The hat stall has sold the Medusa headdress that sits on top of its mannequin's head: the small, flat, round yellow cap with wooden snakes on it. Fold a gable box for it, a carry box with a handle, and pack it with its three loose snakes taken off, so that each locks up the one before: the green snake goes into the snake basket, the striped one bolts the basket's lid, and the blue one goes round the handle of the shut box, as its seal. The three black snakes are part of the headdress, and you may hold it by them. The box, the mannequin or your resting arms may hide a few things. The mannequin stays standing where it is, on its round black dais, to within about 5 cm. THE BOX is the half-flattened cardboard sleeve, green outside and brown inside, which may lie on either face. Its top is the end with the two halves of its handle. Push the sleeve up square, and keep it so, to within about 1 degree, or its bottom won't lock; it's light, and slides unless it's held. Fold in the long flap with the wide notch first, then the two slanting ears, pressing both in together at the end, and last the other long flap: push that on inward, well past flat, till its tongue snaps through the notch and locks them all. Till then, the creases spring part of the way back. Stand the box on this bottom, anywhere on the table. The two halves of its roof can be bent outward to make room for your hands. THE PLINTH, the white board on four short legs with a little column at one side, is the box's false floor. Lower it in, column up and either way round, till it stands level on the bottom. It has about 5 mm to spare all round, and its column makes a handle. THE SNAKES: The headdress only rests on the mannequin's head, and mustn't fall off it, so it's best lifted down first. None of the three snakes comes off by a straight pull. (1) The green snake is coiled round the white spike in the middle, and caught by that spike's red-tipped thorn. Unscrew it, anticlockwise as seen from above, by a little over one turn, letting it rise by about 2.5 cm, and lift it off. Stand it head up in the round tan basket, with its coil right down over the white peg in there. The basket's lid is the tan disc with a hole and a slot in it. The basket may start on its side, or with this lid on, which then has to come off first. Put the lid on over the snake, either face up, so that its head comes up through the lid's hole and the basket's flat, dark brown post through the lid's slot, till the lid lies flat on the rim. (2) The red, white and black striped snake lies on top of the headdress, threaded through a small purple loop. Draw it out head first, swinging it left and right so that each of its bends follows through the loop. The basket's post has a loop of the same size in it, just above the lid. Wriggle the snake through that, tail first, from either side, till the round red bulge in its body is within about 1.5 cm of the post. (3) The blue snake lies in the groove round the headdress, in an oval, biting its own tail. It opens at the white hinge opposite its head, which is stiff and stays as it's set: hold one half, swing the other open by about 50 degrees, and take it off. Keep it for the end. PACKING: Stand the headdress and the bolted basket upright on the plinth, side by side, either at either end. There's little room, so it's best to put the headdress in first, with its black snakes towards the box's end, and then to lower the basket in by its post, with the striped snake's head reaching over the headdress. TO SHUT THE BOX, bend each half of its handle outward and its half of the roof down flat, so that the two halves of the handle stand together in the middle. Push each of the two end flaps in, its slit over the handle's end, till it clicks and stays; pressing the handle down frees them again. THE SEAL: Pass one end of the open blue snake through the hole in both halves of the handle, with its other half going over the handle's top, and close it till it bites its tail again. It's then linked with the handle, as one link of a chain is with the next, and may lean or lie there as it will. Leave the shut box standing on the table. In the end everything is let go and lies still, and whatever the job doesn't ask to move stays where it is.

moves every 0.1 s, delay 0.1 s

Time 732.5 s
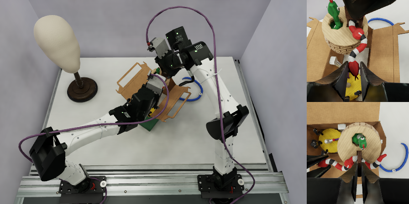C558 R514667391454577543561492579007 L505678377541527587588511455022

R501507496496499499494 L494477511509522496500
R501507496496499499494 L495476511510522495500
R502509493495498498494 L497477506510517496500
R502511491494497497494 L497477505510516496500
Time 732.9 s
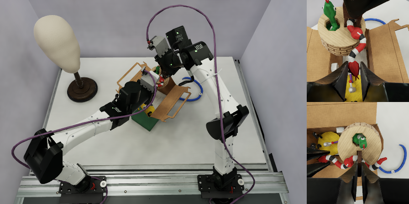C558 R513666393453576546562491578007 L504678380558526577578509438022

R503512490494497497494 L496478506510515496500
R503512490494497497494 L494478507510514496500
R503513489493497497494 L493479509511514496500
R504514489493497496494 L492480510511514497500
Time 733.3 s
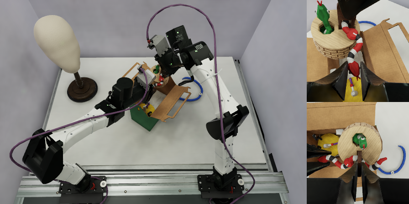C558 R513665394453575547563491577007 L504677381570523568568507427022

R504514488493496495494 L493481511511513497500
R505515487493495494494 L495482510511509498500
R506516487493495494494 L496484509511505499500
R506518486492495493494 L497486508510502500500
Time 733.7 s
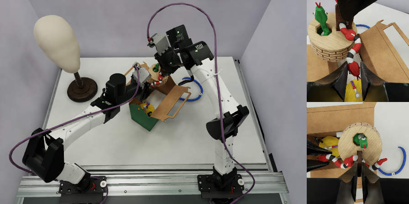C558 R512664394452573548565492576007 L502676382578519560560506420022

R506519486492495493494 L496486508510501500500
R506519486492495493494 L496486508510501500500
R506519486492495493494 L496486508510500500500
R506519486492495493494 L496486508509500500500
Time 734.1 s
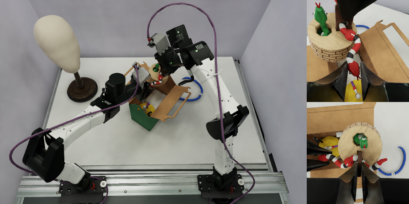C558 R512664394452573549565492576007 L502676382579519559559506419022

R506519486492494493494 L496486508510500500500
R506519486492495493494 L496487508509500500500
R506518486492495494494 L496486508510500500500
R505518487492495494494 L495486509510500500500
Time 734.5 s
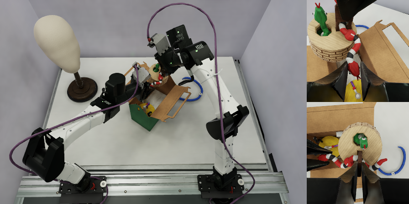C558 R513664394452573548564492576007 L503676382579519558558506419022

R505518487492495494494 L495486509510499500500
R505518487492495494494 L495486509510499500500
R505518487492495494494 L495486509510499500500
R505518487492495494494 L495486509510499500500
R505517488493495495494 L495486509510499500500
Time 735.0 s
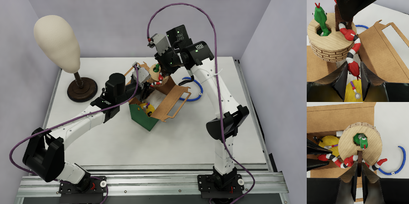C558 R513664394453574548564492576007 L503676382579519558558505419022

R504516489493496495493 L494486510510498500500
R503516490493497496493 L494486511510498500500
R503515491493497496493 L494485511510498500500
R503515491493498496493 L494485510510498500500
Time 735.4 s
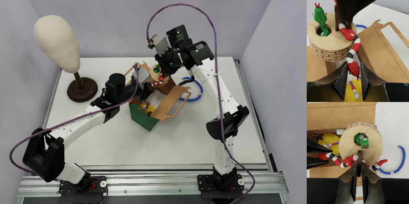C558 R513664393453574547562491578008 L503676381580519557557505418022

R503515491493498496493 L494485511510498500500
R503515491493498497493 L494485511510498500500
R503515491494498497493 L494485511510498500500
R503515492494498497493 L494484511510498500500
R503515492493498497493 L494484511510498500500
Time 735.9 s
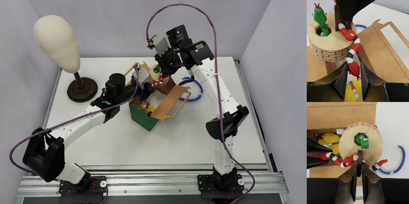C558 R513665393453575547562491578008 L503676381580519557557506418022

R503514491493499497493 L495484510509498500500
R504515491493499497493 L495485509509498499500
R504515491493499497493 L496484509508498499500
R504515491493499497493 L498487505507493500508
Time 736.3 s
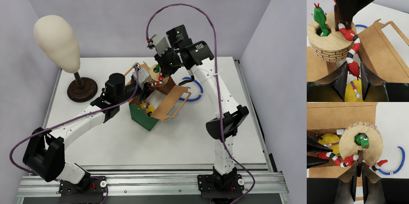C558 R513664393452574547562491578008 L503676381580519557556507418022

R504515491493499496493 L501489500505489501500
R504515491493499496493 L503491497504484501500
R503514491493500497493 L504492493502481501500
R500512494494501499493 L502491492501479501500
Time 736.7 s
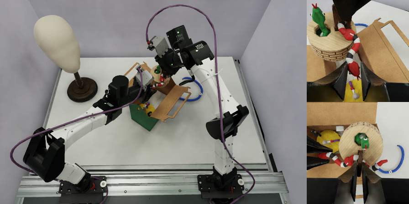C558 R514666392454577544559489580008 L505678380577521560560509420023

R498509496495503501493 L500490492499478500500
R496507498496504503493 L499489491498477499500
R494505501496504504493 L499490490497477498500
R493502502498504504493 L499487491497475497500
